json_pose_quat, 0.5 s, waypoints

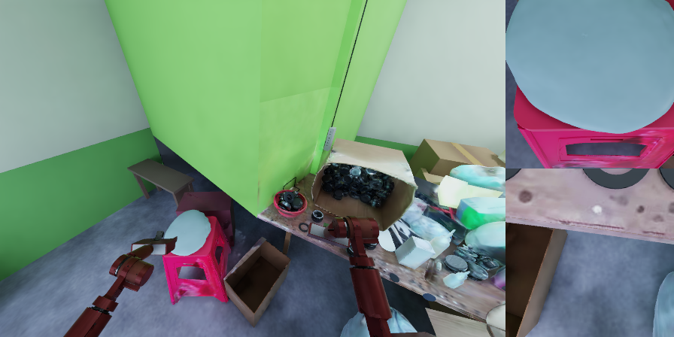R 546 -315 89, 44 -19 -88, -40 -92 0, 74. L 585 409 31, 74 1 -68, 1 -100 -1, 74. Base. Head 0 34. Camera 123 -1 748, 83 -1 -55, -1 -100 0
{"right": {"position": [0.546, -0.315, 0.089], "rotation": [0.049, 0.948, -0.199, 0.243], "gripper": 0.074}, "left": {"position": [0.585, 0.409, 0.031], "rotation": [0.005, -0.915, -0.002, -0.402], "gripper": 0.074}, "base": [0.000, 0.000, 0.000], "head": [0.000, 0.592]}

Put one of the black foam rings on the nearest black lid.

{"right": {"rotation": [0.048, 0.948, -0.198, 0.243]}, "left": {"rotation": [0.005, -0.915, -0.001, -0.403]}, "base": [0.024, -0.008, 0.045]}
